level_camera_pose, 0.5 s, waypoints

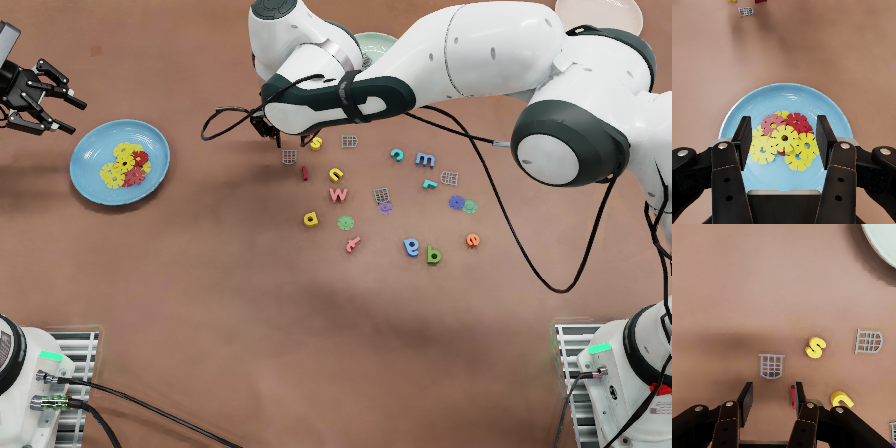R -84 1013 646, 1 100 -2, 100 -1 3, 44. L -472 920 636, 77 62 -16, -20 0 -98, 53. Camera 1083, 0 91 42, 100 0 0
R479753411501600498600499503044 L382730409577562484480500402053

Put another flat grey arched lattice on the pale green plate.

R477755412500600500600500499044 L382730409577561484480500402053
